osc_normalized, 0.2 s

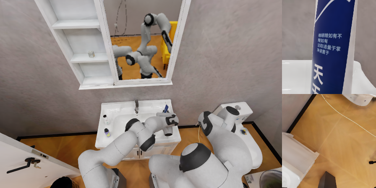R 214 -579 262, 0 0 -100, -82 -57 0, 78. L 565 -350 15, 98 -13 -15, -13 -99 1, 32. Camera -122 -40 1116, 65 -4 -76, -7 -100 0

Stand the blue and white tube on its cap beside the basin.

[0.000, 0.000, 0.000, 0.000, 0.000, 0.000, -0.99, -0.006, -0.007, 0.004, 0.000, 0.000, 0.000, -0.63]
